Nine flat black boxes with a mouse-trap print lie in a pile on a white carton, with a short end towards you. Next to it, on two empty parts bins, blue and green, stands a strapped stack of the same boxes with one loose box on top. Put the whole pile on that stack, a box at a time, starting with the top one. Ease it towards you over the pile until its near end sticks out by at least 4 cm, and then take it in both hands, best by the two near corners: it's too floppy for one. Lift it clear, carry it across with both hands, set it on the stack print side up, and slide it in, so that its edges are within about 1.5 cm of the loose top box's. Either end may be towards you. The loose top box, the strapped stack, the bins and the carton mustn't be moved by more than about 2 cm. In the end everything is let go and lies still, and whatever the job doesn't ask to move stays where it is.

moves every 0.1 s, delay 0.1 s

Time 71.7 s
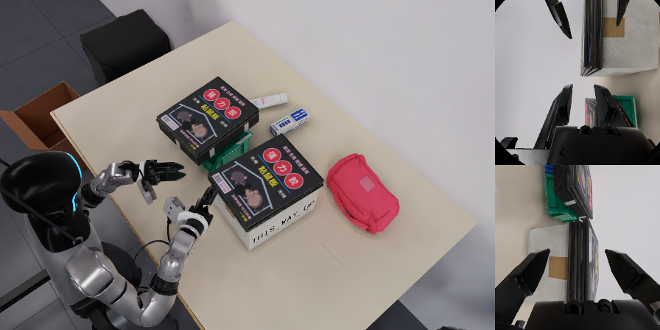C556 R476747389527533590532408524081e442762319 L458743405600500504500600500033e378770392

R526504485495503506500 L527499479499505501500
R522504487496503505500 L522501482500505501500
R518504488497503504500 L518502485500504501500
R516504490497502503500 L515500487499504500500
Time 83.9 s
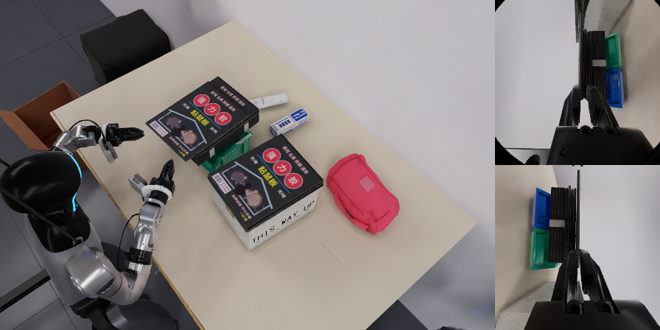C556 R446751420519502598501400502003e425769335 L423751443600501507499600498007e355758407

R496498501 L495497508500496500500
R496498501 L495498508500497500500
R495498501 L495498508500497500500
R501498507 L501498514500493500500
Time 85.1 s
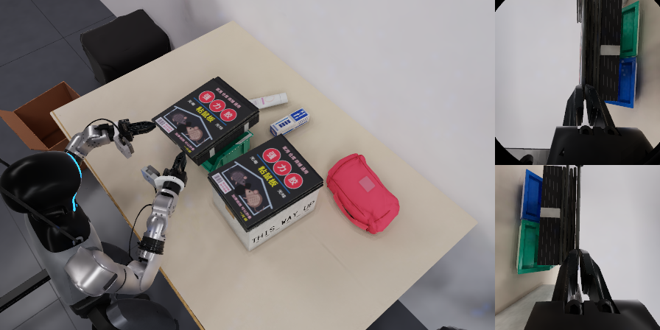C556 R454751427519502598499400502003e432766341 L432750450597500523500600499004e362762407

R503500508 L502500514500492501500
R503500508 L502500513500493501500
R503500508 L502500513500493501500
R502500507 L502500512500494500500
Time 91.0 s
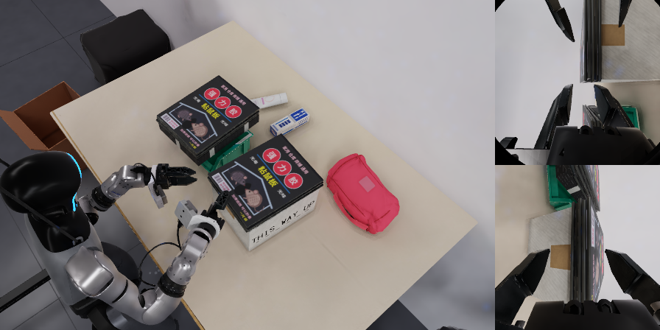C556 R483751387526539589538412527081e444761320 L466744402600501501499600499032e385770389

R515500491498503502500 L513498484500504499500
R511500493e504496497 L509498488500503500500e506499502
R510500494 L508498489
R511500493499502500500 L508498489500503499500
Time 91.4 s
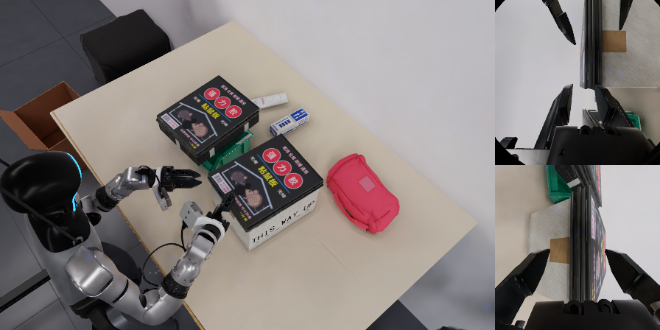C556 R486751385526541588540413528081e445760320 L469744400600501499499600499032e388769389

R512500493 L509498488500503499500
R512499494499502500500 L509498488500503499500
R512499494 L510497488500503499500
R510498494e504496499 L507497489500503499500e505498501
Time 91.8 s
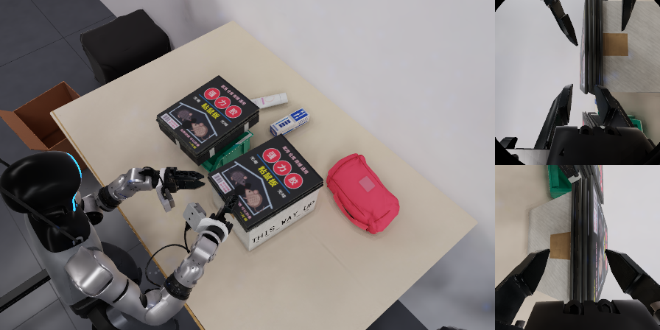C556 R488752384526542587541414529081e446759319 L471744399600501498499600499032e389769390

R509498494499502500500 L506497490
R507497495 L504498491
R506498496 L503497491
R505498495 L502497491
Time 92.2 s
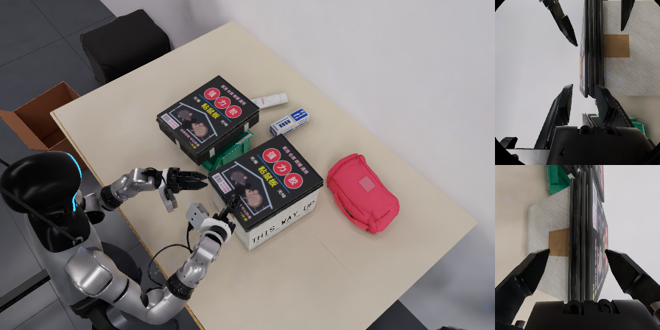C556 R489752384526543587542414530081e447758319 L473745398600502498498600499032e390768391

R505497496 L501496491
R505497496 L501496491
R505497496 L501496491
R505498495 L501496491
R505498495 L501496491
R504498496 L501497494
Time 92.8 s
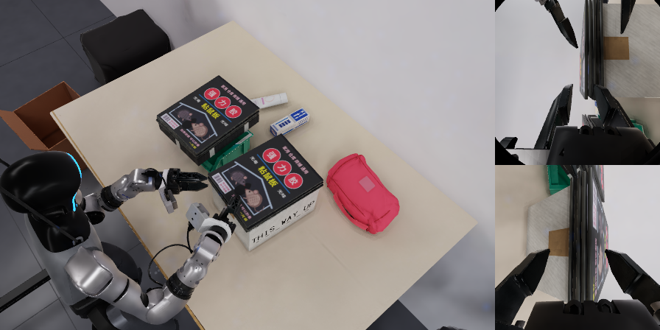C556 R489752384526543586542414530081e447758320 L473744397600501497498600499032e390768391

R505498496 L500497496
R505498495 L500498498
R505498495 L500498498
R504497496
R504498496
R505498495
R504497496
R504497496
R504497496
R504497496
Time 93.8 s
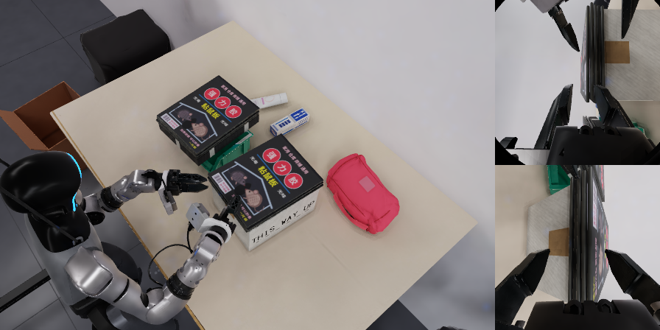C556 R490752384526543586542415530081e447758320 L473744396600501496499600499032e391768390

R504497496
R504498496
R502498498
hold
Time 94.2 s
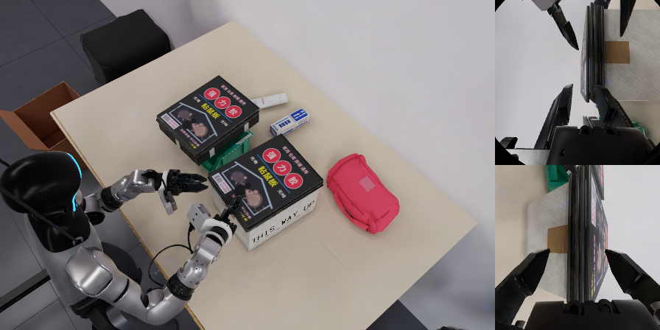C556 R490752383527543586542414530081e447758319 L473744396600501496499600499032e391768390

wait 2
R502505500 L502500502
R502510500 L504500503
R503515501 L505502505
R503519501 L506504506
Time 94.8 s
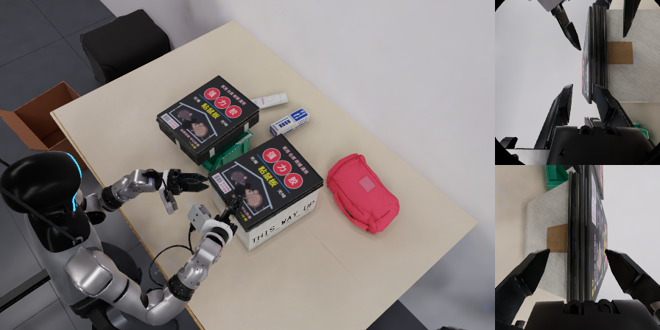C556 R491753383527542586542414529081e447758319 L474743396600500495500600500032e391768391

R495514497 L504504505
R487509491 L502503503
R476505484 L500503502
R470504480 L500502503
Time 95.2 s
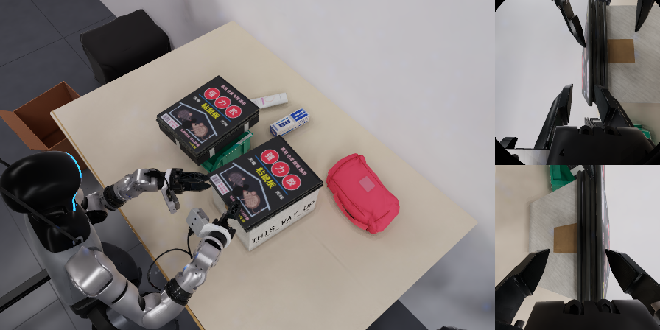C556 R489755382528541587541413528082e444760317 L475743396600500496500600500032e392767391

R471504481 L500502502
R474504484 L500502503
R487492489501500499500 L500502502
R497481492503499496500 L500502502
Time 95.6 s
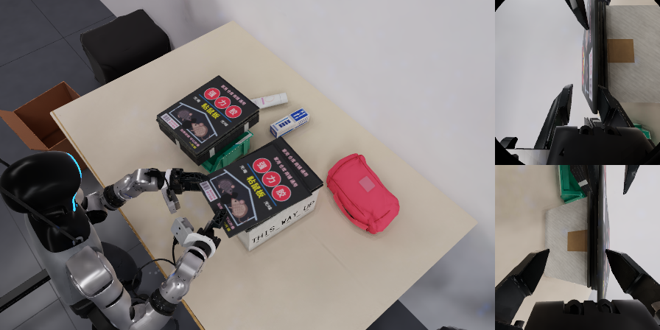C556 R480755375528541586540413528082e437762312 L475743397600500495500600500032e392767391

R507476492507499492500 L499502502
R510477491508499489500 L497503501
R514486489511499486460 L494504500
R515494488511499485460 L492505500499501501500
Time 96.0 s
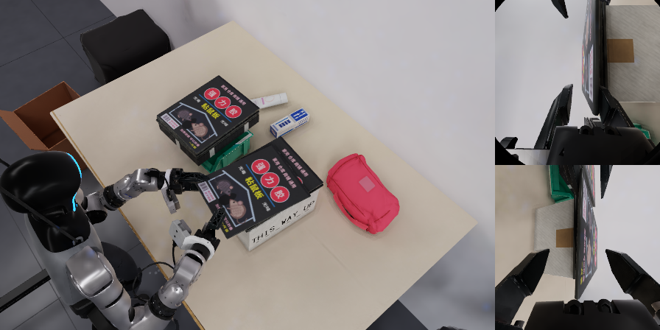C556 R482747373531531590531407522076e437761310 L475744397600500496500600500032e392768391

R511500490508499488464 L493504499
R509502492507499490484 L494503499
R508503492506499491494 L494504499
R508505492506499492500 L494504499
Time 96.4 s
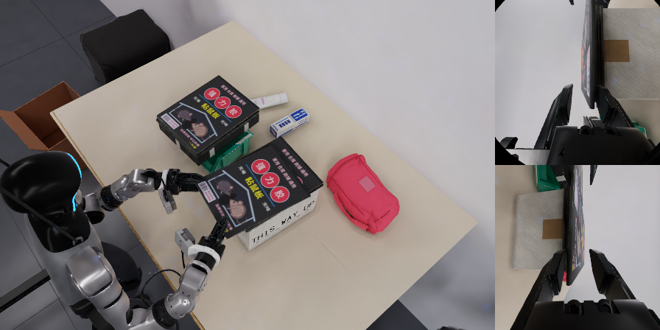C556 R486745370533516593515402511033e436761309 L473744396600500495500600500032e390768391

R507505493505499493500 L495504499500501500500
R505505494504500495500 L496504499
R505504495504500495500 L496504499
R506502495505500494500 L496503499
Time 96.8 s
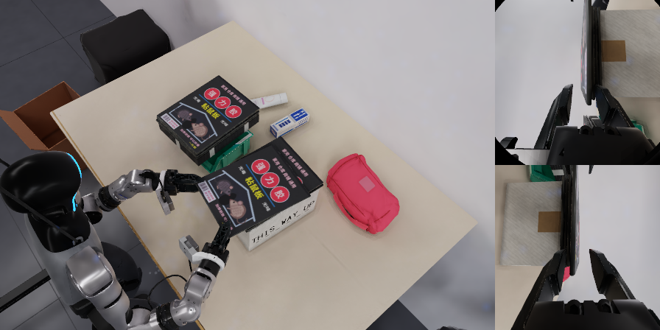C556 R488746368534507594506400505033e436762309 L471745396600500495500600501032e388769391

R506503495504499495500 L496503499
R503504496502500497467 L497503500499501501468
R501504498500500500467 L498503500499501501468
R500502499500500500481 L499503500499500501481
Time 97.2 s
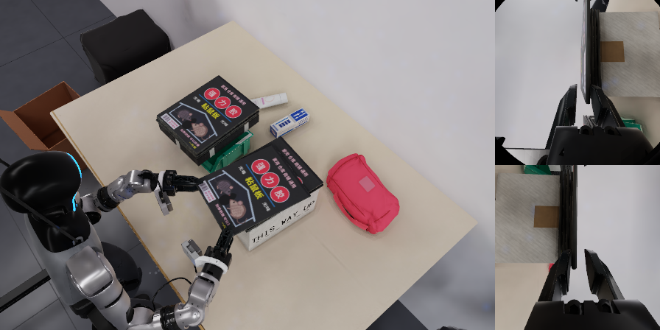C556 R490746367533502594501400501013e437762310 L470745396600500494500600501013e387769391

R500502499500500501494 L499502500499500501494
R500502499500500501494 L499502501499500501494
R500501499500500501494 L499502501499500501494
L499502501
L499502501
L499502500
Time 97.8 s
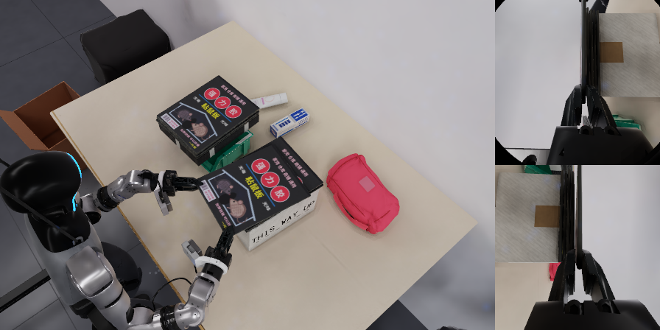C556 R490746367533502594501400502007e437762310 L470745396600500494500600500007e387769391

L499502500
L499502500
L499502501
L499502501
L499502501
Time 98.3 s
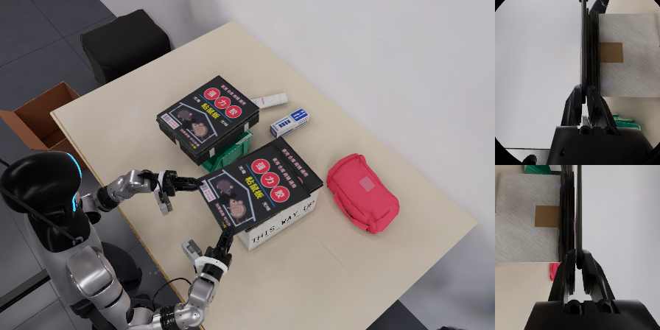C556 R490746367533502594501400502007e437762309 L470745396600500494500600500007e387769391

L499502501
L499502501
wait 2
R499491502 L498492503
R498481504 L497482505
R492479515501499499494 L490480514500498500494
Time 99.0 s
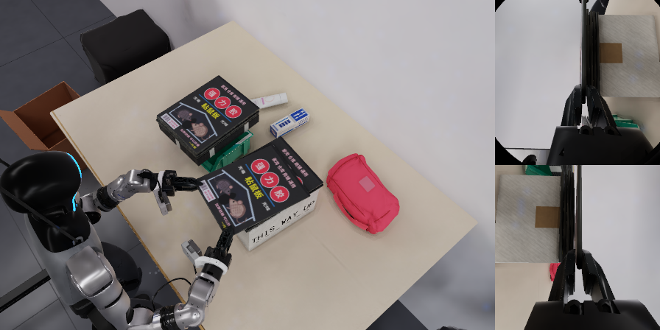C556 R490745367533502594502400502007e437762310 L470744396600501493499600499007e387769391

R486482525501498499494 L483484523500497499494
R481491533500497500494 L478491531500496500494
R480496536500497499494 L476496535500496500494
R479498538500496499494 L476499535500496500494
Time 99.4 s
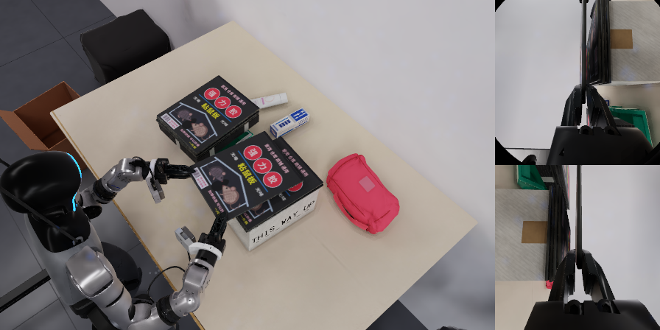C556 R485740375530502595502400501007e437763313 L464739403600501496499600500007e386768396

R479499538500496499494 L475500536499496500494
R479498539499496499494 L475499537499495499494
R478499539500497499494 L475499537499495499494
R478499539500497499494 L475499537500495499494
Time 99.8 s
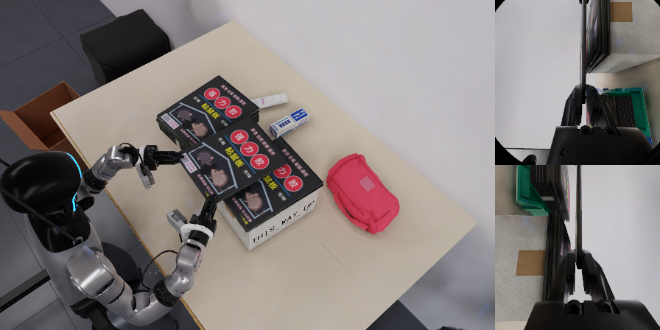C556 R478740388525502597502400501007e436766321 L456739415600501500499600499007e378767401

R478499539500497499494 L475500538499496500494
R478498539499497498494 L475499537499496499494
R477499539499496498494 L474500538499496499494
R477500540500496498494 L474501538499495499494
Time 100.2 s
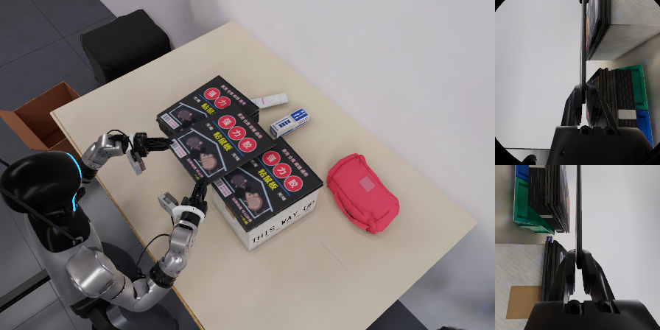C556 R470740401521502598502400501007e434767330 L447739427600501505499600499007e371765406

R477501540500496499494 L474501538500495500494
R477503540500496499494 L473503539500495500494
R476503540500496498494 L473504539500495499494
R476504540500496498494 L473505539500495499494
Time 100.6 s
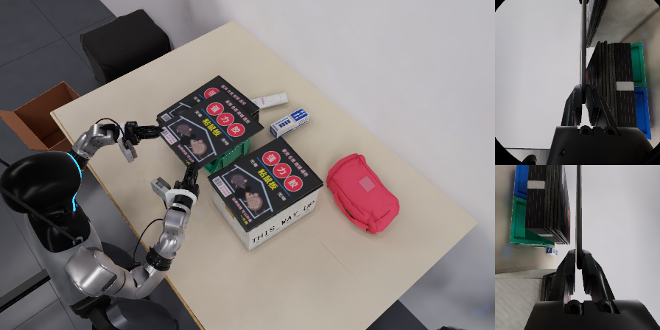C556 R463742413517502599502400502007e432767338 L439741438600501509499600499007e365761409

R476505539500496498494 L473505538500495499494
R476506539500496498494 L473506537500495499494
R482510528500497498494 L480511527500496499494
R488513516 L486515517500497499494
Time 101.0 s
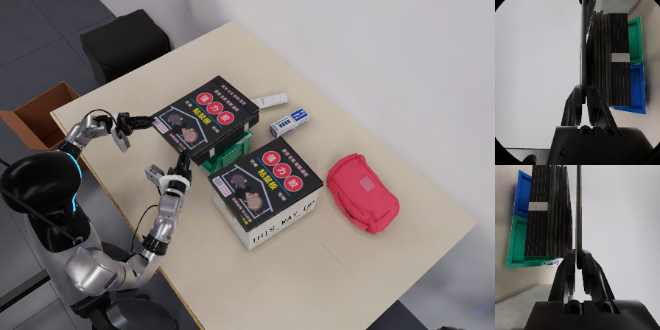C556 R457745425513502599502400502007e430766344 L432744449599501513499600498007e362758412

R493508507501499498540 L492510509500498499540
R494502505501499499540 L494504506501498500540
R494497504501499499530 L495499506501497500538
R494496504500499499510 L496499506500497500518
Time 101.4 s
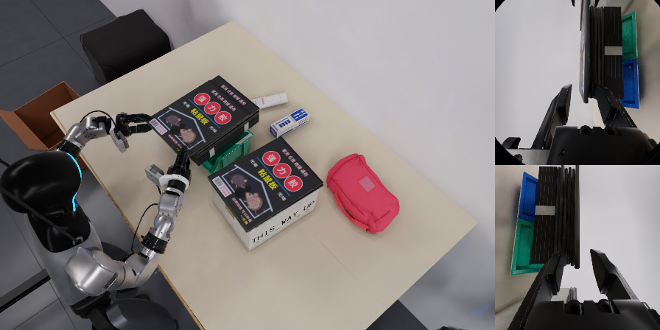C556 R456749427513502599501400502036e430766345 L430747451599501513500600498035e362758412

R494496504 L496498505500498500506
R493496503 L496498506
R493496503 L496498505
R493495503 L496498505
R494495504e504499500 L496498506e496497501
R494495504e507498498 L496498506e496497501
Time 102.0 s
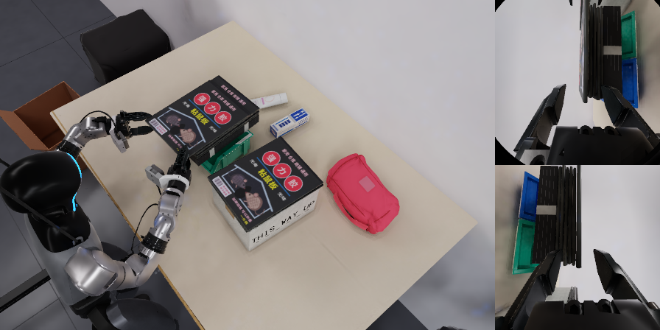C556 R457749427514503599502400503046e430766344 L430748451599501513499600498054e361758412

R483495496502500499500 L489499498500499500500
R482494497e493504494 L489499498e491500495
R485491498e497502496 L492496500e494499497
R482492495501500497500 L489495496501500498500
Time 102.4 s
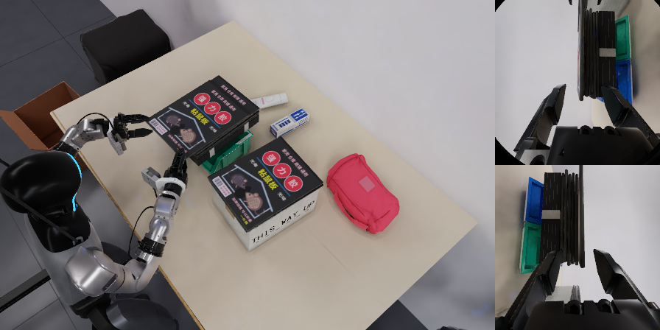C556 R454750425515503599502400503046e429767341 L428749449599502512498600498054e359758411

R484493496e494503495 L489497497e492499496
R477493491502501498500 L484496492501501499500
R482493495e492503495 L489495496e493498496
R488493497e498501496 L491495499e495499498
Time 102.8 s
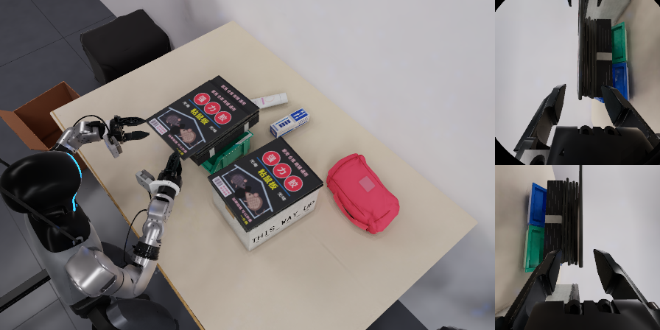C556 R450750423516503599502400503046e427768338 L425749446599502510499600498054e357758409

R482492494501501498500 L488496497501501499500
R485494494501501499461 L489498497501500499460
R487492497502500499461 L491497499501500499460
R493491502502499498475 L496495503501498498466
